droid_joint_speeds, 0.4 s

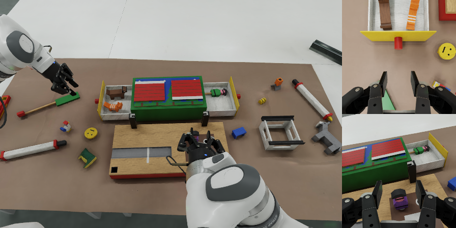R joints 19 -31 38 -157 -79 142 134, 362 -91 204, 92 -4 -39, -10 -99 -14, 54. L joints 13 11 -9 -111 -23 119 106, 597 421 129, 3 -37 -93, -100 -8 0, 45. Camera -2 -10 827, 57 2 -82, 4 -100 0

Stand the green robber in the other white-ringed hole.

[-0.05, 0.23, -0.24, 0.25, 0.34, -0.02, -0.22, 0.39, 0.00, 0.00, 0.00, 0.00, 0.00, 0.00, 0.00, 0.50]
